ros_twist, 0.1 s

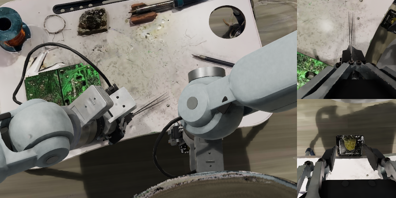R 279 -86 5, 0 0 -100, 5 100 0, 56. L 344 38 28, 25 -45 -86, -88 -48 0, 4. Camera 118 25 974, 26 -3 -96, -10 -99 0

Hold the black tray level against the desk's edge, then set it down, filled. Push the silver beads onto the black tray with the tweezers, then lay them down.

right_twist: {linear: {x: 0.017, y: -0.002, z: 0.000}, angular: {x: 0.00, y: 0.00, z: 0.00}}
right_gripper: {position: 0.045}
left_twist: {linear: {x: 0.000, y: 0.000, z: 0.000}, angular: {x: 0.00, y: 0.00, z: 0.00}}
left_gripper: {position: 0.000}
